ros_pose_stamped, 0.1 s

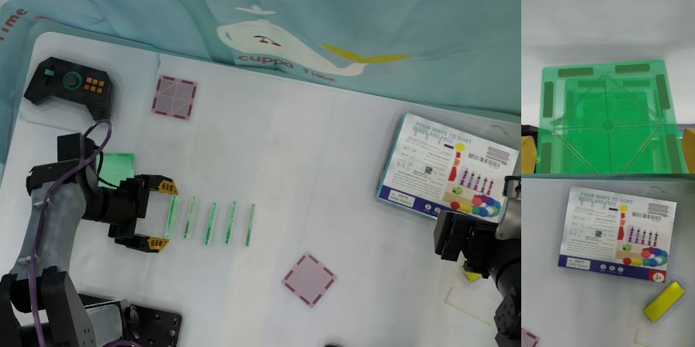R 279 -271 303, 47 0 -89, 3 -100 2, 93. L 202 190 55, 0 -71 -70, 100 3 -2, 74. Camera 220 32 1087, 9 1 -100, 20 -98 1
right_pose: {position: {x: 0.2793, y: -0.2707, z: 0.3031}, orientation: {x: 0.971, y: 0.017, z: 0.239, w: 0.005}}
right_gripper: {position: 0.0930}
left_pose: {position: {x: 0.2021, y: 0.1901, z: 0.0548}, orientation: {x: 0.641, y: 0.664, z: -0.276, w: 0.269}}
left_gripper: {position: 0.0738}

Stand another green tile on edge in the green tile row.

right_pose: {position: {x: 0.2793, y: -0.2707, z: 0.3033}, orientation: {x: 0.971, y: 0.016, z: 0.240, w: 0.005}}
left_gripper: {position: 0.0925}
